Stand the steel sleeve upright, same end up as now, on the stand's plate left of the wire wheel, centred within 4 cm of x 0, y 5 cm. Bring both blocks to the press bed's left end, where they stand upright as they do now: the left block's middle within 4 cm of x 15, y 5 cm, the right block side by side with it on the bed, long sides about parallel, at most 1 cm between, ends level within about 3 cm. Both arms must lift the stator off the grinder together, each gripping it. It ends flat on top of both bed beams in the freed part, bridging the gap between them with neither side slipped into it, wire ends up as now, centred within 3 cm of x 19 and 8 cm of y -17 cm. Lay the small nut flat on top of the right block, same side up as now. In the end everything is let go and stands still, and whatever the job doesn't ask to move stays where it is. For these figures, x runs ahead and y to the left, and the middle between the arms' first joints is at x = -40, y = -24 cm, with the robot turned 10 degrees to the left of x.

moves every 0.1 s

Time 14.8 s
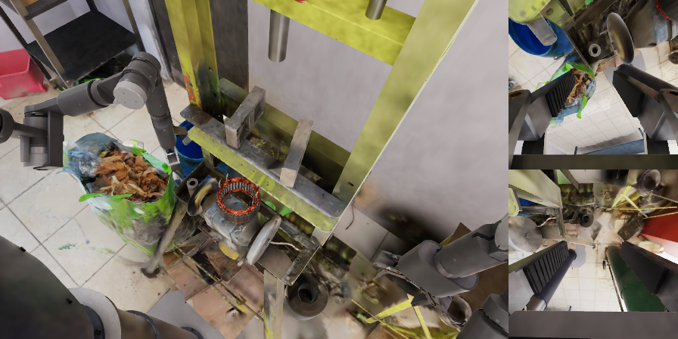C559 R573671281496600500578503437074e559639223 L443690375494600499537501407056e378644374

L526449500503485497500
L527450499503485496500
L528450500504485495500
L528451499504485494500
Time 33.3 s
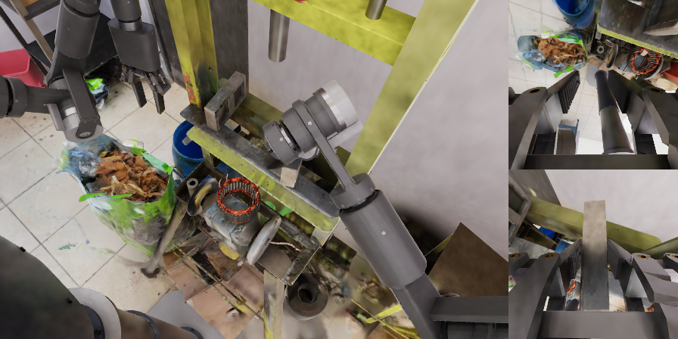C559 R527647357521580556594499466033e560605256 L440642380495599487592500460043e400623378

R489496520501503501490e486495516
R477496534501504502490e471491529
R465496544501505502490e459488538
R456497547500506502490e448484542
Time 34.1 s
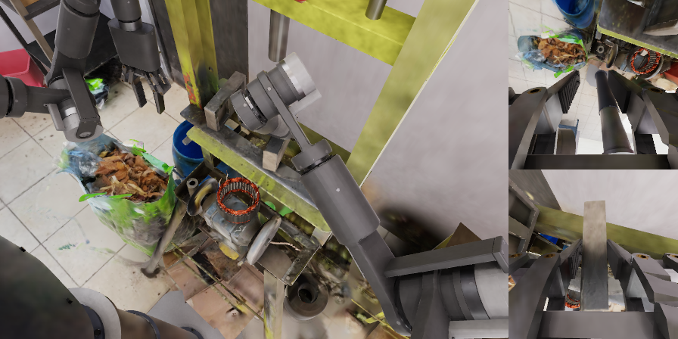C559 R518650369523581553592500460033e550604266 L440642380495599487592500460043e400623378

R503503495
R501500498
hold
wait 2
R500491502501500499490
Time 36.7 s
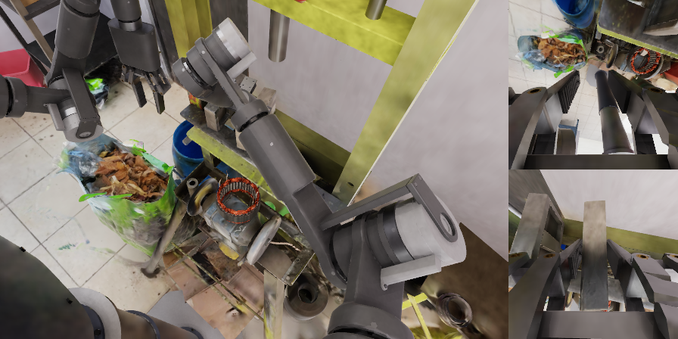C559 R503647382529580552588498452033e530597279 L440642380495599487592500460043e400623378

R493496507
R494496506
R496496504501501500490
R496496504
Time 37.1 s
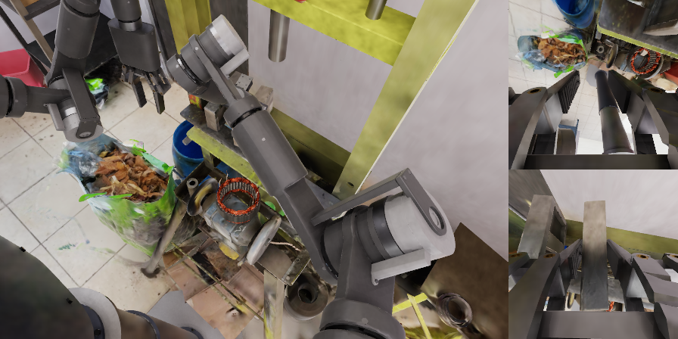C559 R502647384530580552588498452033e528596280 L440642380495599487592500460043e400623378

R495497505
R495496505e497491503
R495496504e497490503
R498495505
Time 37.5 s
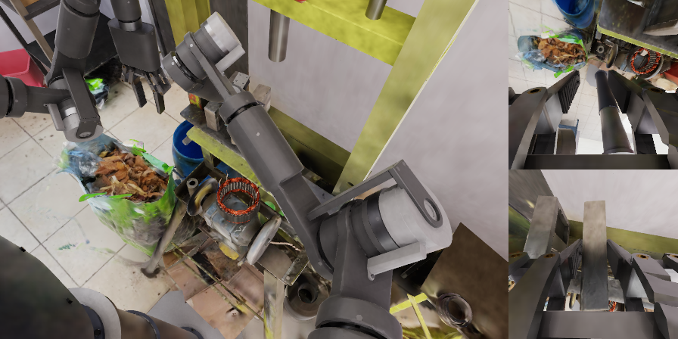C559 R500647385530580552587498452033e527594281 L440642380495599487592500460043e400623378

R498496504501501500490
R497497504
R496496504
R497496503
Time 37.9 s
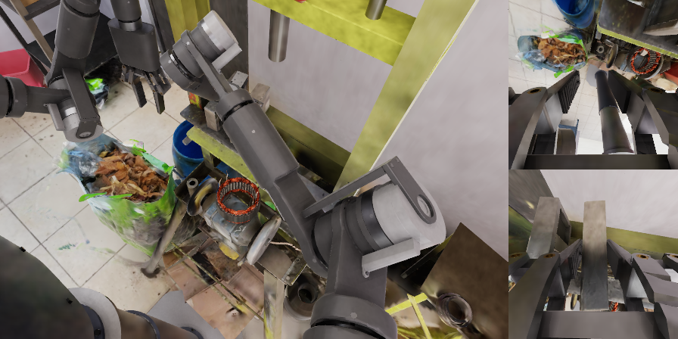C559 R499647386530580551587499451033e525594282 L440642380495599487592500460043e400623378

R497496503
R497496504
R498496504
R498496503
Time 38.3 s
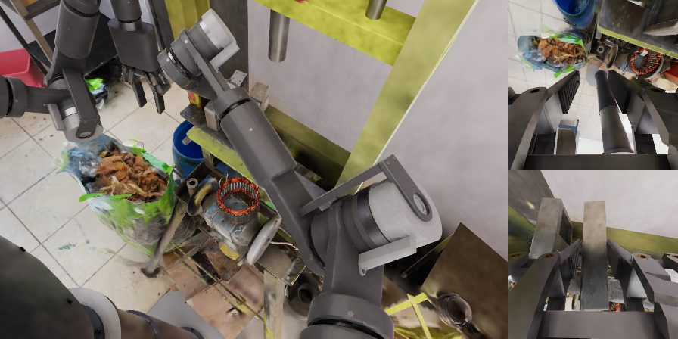C559 R499647387530580551587499450033e524593282 L440642380495599487592500460043e400623378

R498497503
R497497503501501500490e497492502
R497496503e497491503
R498495504
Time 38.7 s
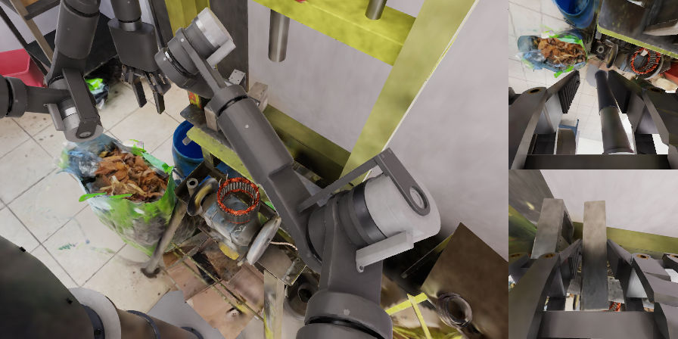C559 R498647388531580551586499450033e523592283 L440642380495599487592500460043e400623378

R498496504
R498497502
R499496502
R499496502
R499497501
R499497502
R499497502
R500496501
R499496501
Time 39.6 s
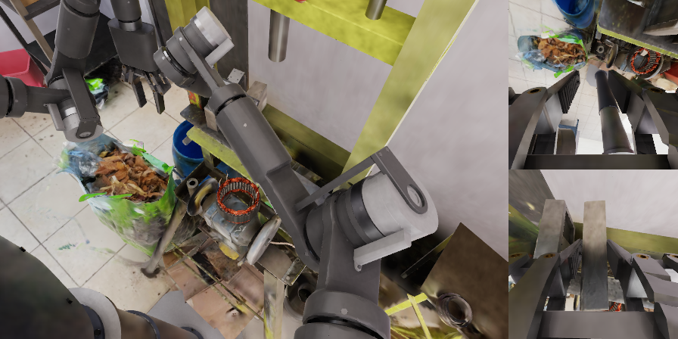C559 R498647388531580551586499450033e523592283 L440642380495599487592500460043e400623378

R499497502
R500497502
R499497502
R499496502
R499497502
R500498503
R499498503
R498498503
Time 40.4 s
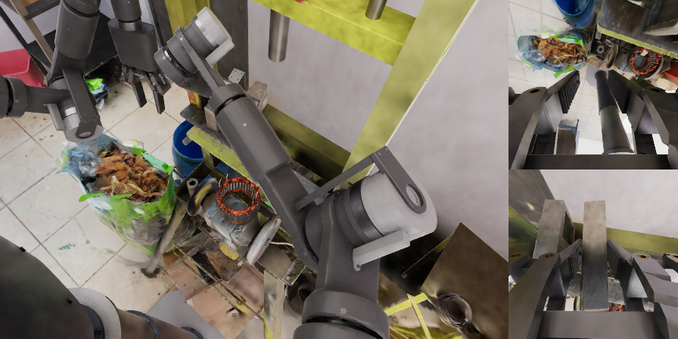C559 R498648389531580551586499450033e522592283 L440642380495599487592500460043e400623378

R499498503
R499499503
R499499504
R498498503
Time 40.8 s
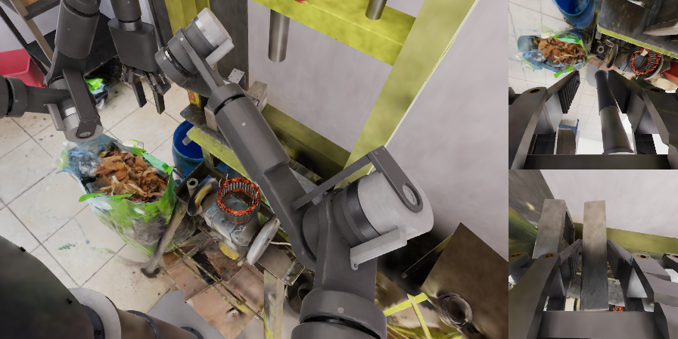C559 R498648389531580551586499450033e522592283 L440642380495599487592500460043e400623378

R498498502
R499498503
R499499503
R499499503
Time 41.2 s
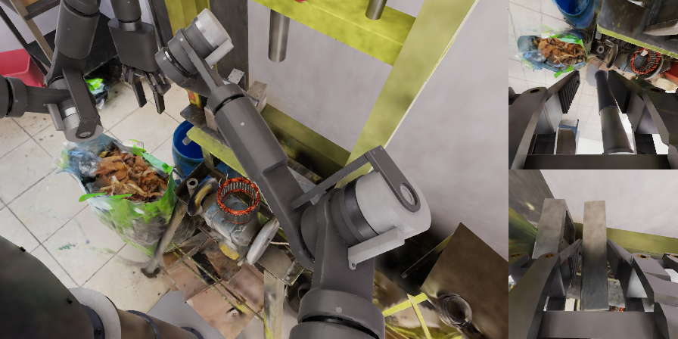C559 R497649390531580551586499450033e521592283 L440642380495599487592500460043e400623378

R499499503
R499498502
R499499502
R499500502
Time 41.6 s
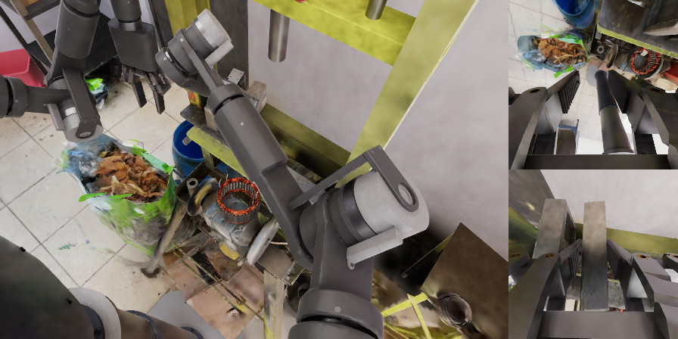C559 R497649391531580552586499450033e521592283 L440642380495599487592500460043e400623378

R500500500
R500500500
hold
hold
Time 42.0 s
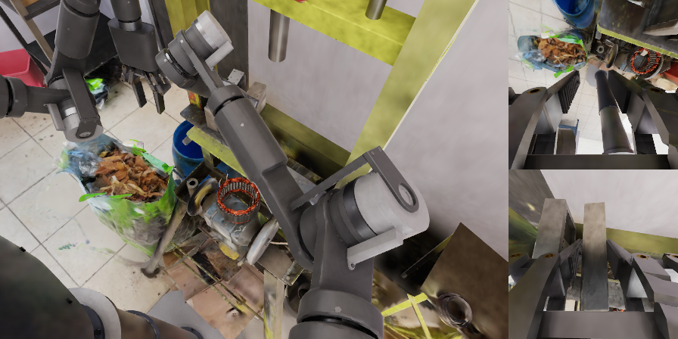C559 R497649391531580552586499450033e521592283 L440642380495599487592500460043e400623378

hold
R500499501500500500514
R500499501500500500514
R500499501500500500513
R499500500500500500506
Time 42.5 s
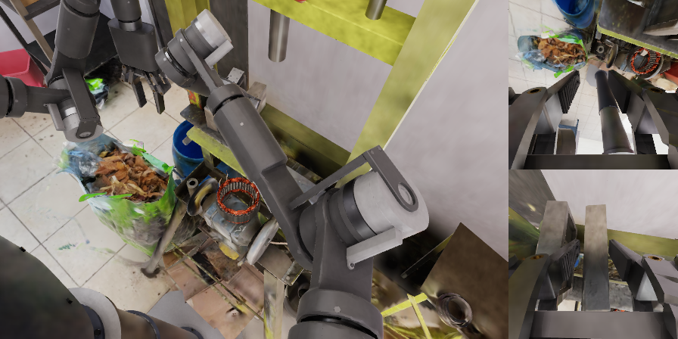C559 R497649391531579552587499450044e521592283 L440642380495599487592500460043e400623378

hold
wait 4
R499490498
R498480497
R499475499
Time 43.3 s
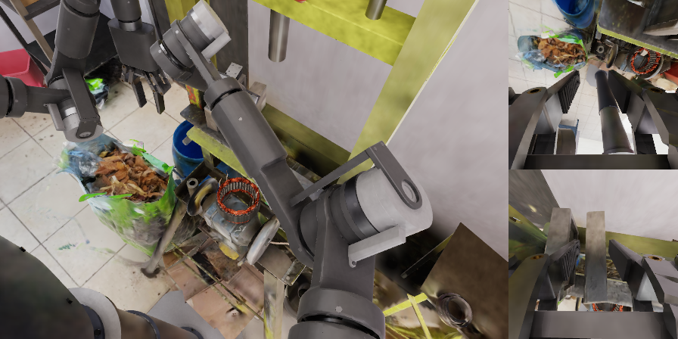C559 R497644390531579552586499450044e521590284 L440642380495599487592500460043e400623378

R499475499
R499485499
R500495500
hold
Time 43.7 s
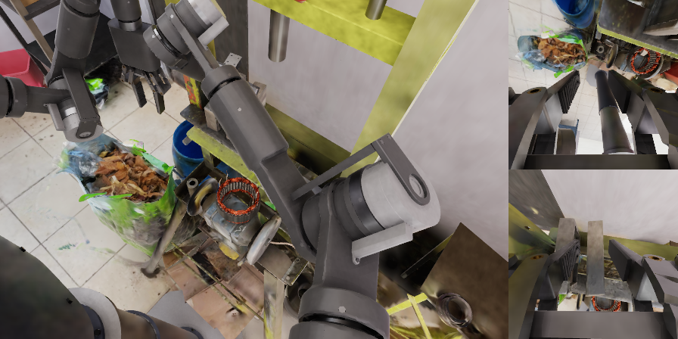C559 R497638390531579553587499450044e522587284 L440642380495599487592500460043e400623378

hold
hold
R503495493502496499460
R506490486505492498460
R512487480507490497468
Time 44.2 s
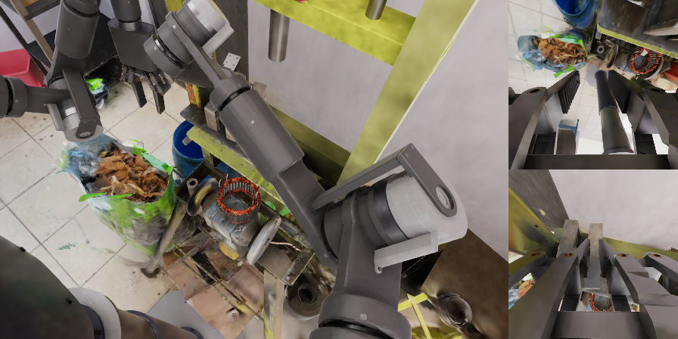C559 R496634387528575560591500458006e529588281 L440642380495599487592500460043e400623378

R514485477507489497488
R513486479507489497500
R514489482506491497500
R508494489503496498500
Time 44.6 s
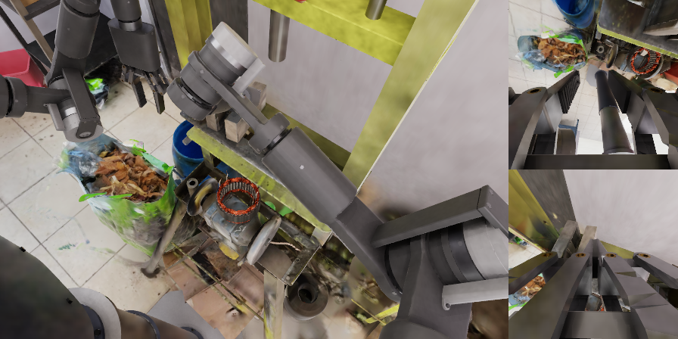C559 R500629378522569569596499471000e545590273 L440642380495599487592500460043e400623378

R505499497
hold
hold
R500503501500499500500e503502498
R502509505501496500500e507506494
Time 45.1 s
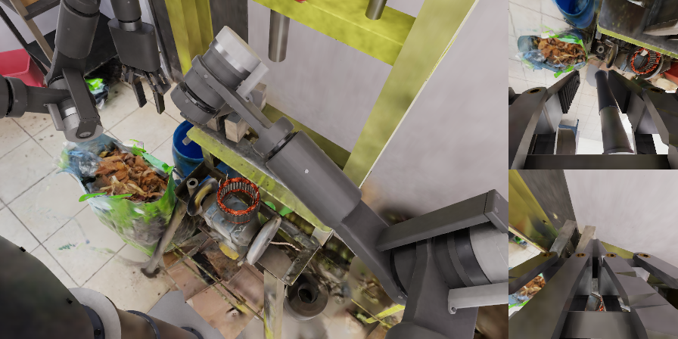C559 R500629379520568570596499473000e547591272 L440642380495599487592500460043e400623378

R504518509502493501500e513512489
R507527510502491501500e517516485
R509534510502490500500e519519481
R510538508503490500500e520521478
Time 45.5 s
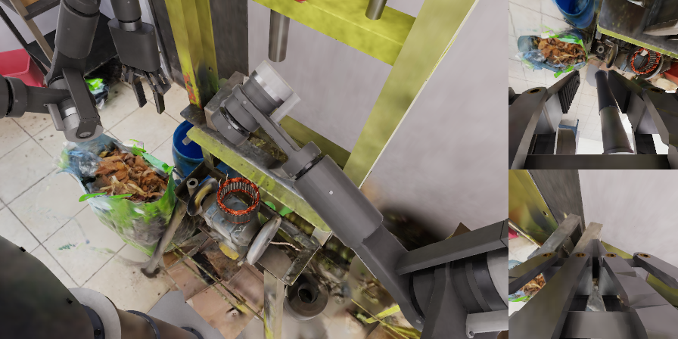C559 R502640384509564576599501488000e554598265 L440642380495599487592500460043e400623378

R510540505503489500500e521523475
R512541500503489499500e521523472
R512539497504490500500e520521471
R510535494504491500500e518518473
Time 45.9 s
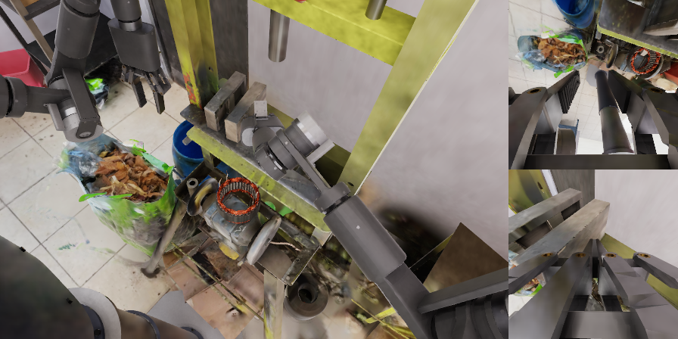C559 R504655385495559581600500506000e561606254 L440642380495599487592500460043e400623378

R510530492504493500500e514515476
R508523493503495500500e511511481
R506515494e506506489
R503506497e502502496
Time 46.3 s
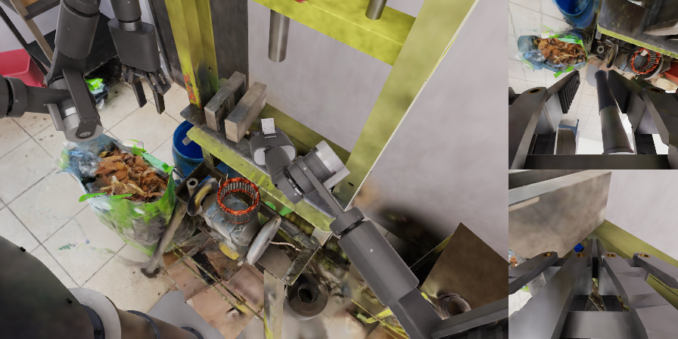C559 R507662382490556582599500512000e565610248 L440642380495599487592500460043e400623378

hold
hold
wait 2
R496501502
R492501505
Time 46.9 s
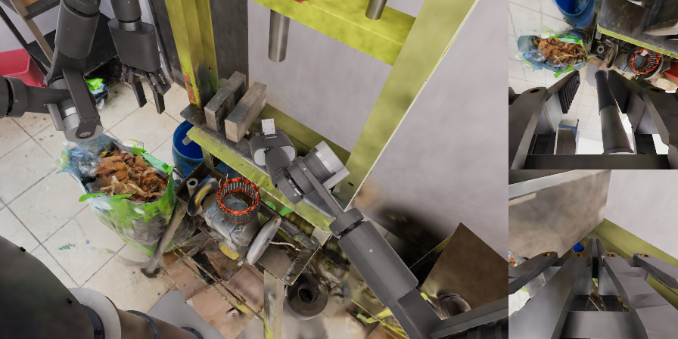C559 R506663383490556582599499512000e564610248 L440642380495599487592500460043e400623378

R489501505
R489500505
R493500503
R493500503
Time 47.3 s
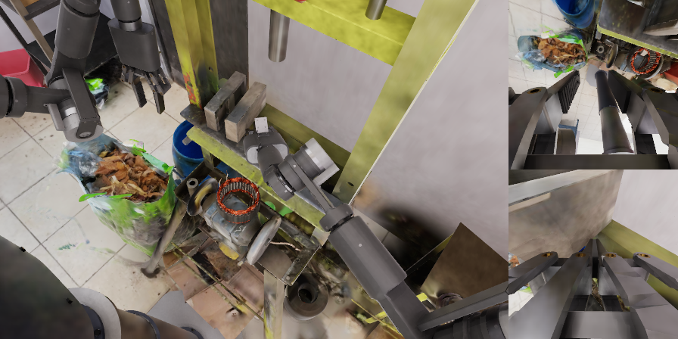C559 R503664384490557582599499512000e562611250 L440642380495599487592500460043e400623378

R493500504
R493500503
R493500503
R493500503
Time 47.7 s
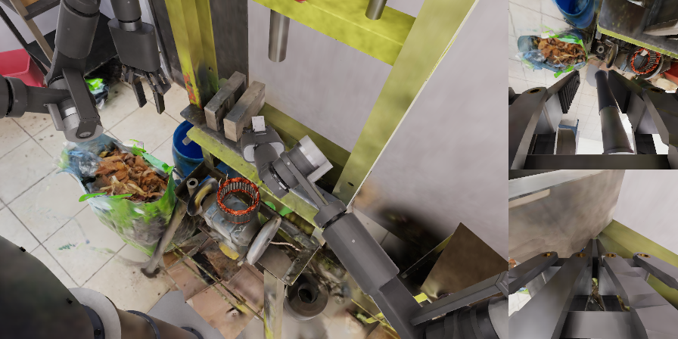C559 R501664386491557582599499512000e560612252 L440642380495599487592500460043e400623378

R492500503
R493500502
R494500502
R494500502
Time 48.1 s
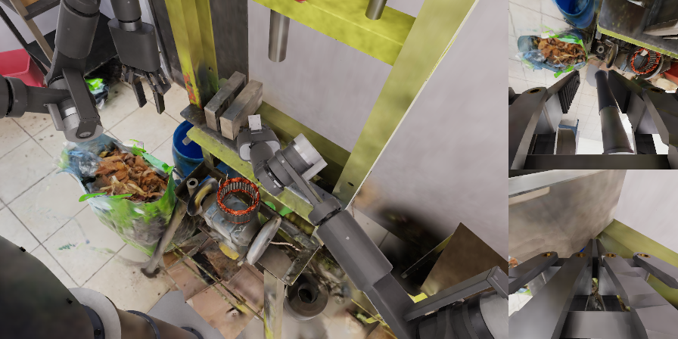C559 R499664387491557582599499512000e558612253 L440642380495599487592500460043e400623378

R495500502
R496500502
R495500502
R496499502
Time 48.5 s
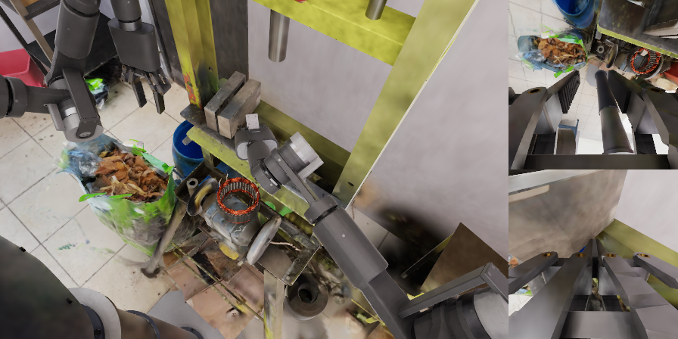C559 R498664388491557582599499512000e557613254 L440642380495599487592500460043e400623378

R497499501
R497500501
R496500501
R496500501
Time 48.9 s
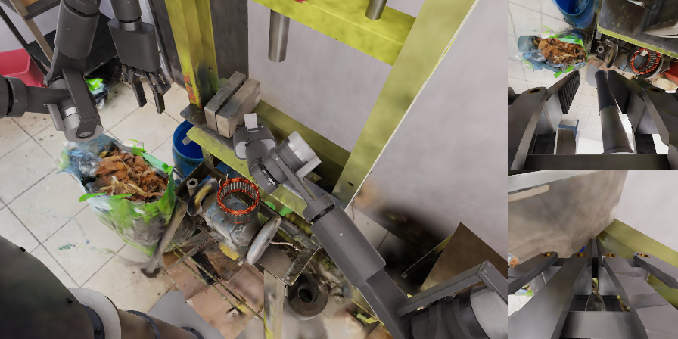C559 R497664388491557582599499512000e557613255 L440642380495599487592500460043e400623378

R496500501
R496499501
R497500501
R496500501
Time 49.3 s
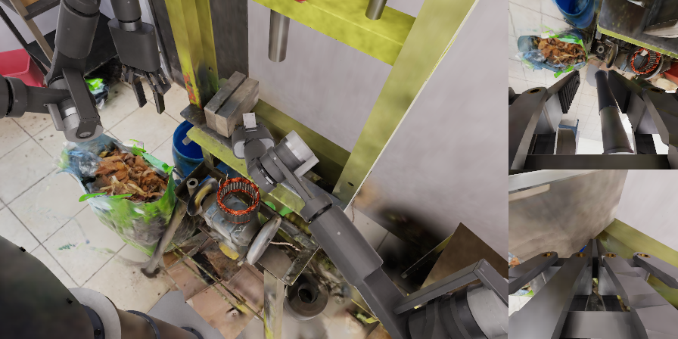C559 R496665388491557582599499512000e556613256 L440642380495599487592500460043e400623378

R496500501
R496500501
R497500501
R497499501
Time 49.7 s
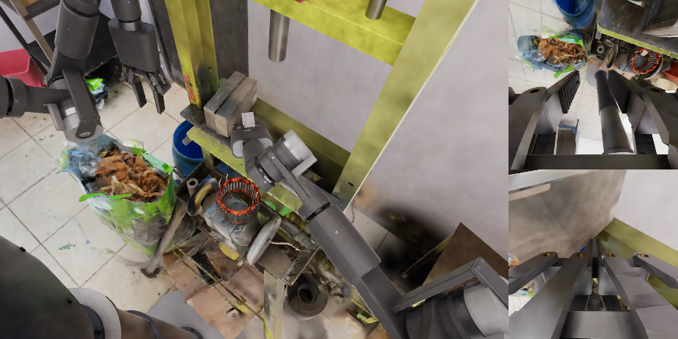C559 R496665389491557582599499511000e556613256 L440642380495599487592500460043e400623378

R498499500
R498499500
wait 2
R504489489500498500500
R509479478
R505473467497496498500
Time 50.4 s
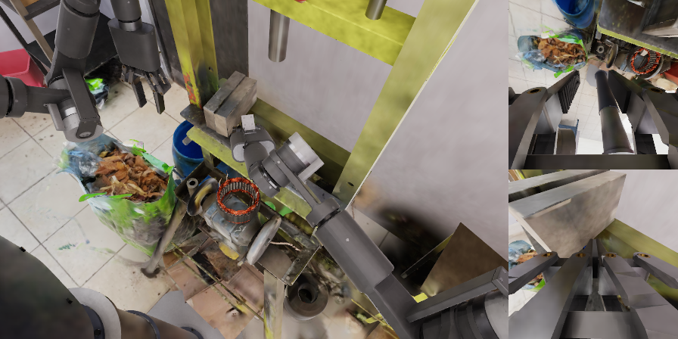C559 R495660382488558580599500515000e560609253 L440642380495599487592500460043e400623378

R494470458493493498500
R492467457494492497500
R492467457494492497500
R491468457493492497500
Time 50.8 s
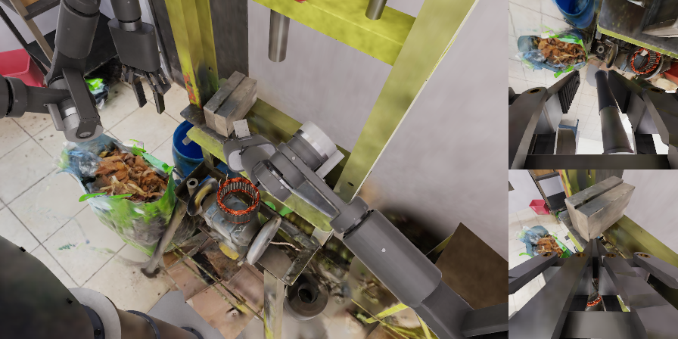C559 R490648362480568571596500527000e569595250 L440642380495599487592500460043e400623378

R491467458494492497500
R492471463495493498500e513459494
R494475469496494498500e510461494
R499486484498497498500
